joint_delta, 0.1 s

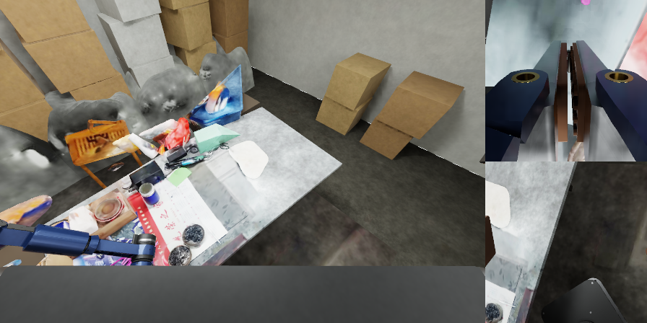R joints 88 -66 -147 87 141 52, 249 -508 739, 57 -1 -82, -51 -79 -34, 75. L joints 64 74 -67 144 -38 -48, 146 312 51, -1 0 -100, 57 82 0, 2. Torso joints 417. Base. Camera 23 1 1049, 63 0 -78, 0 -100 0

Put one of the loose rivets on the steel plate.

L510516527507513553498 B500500500
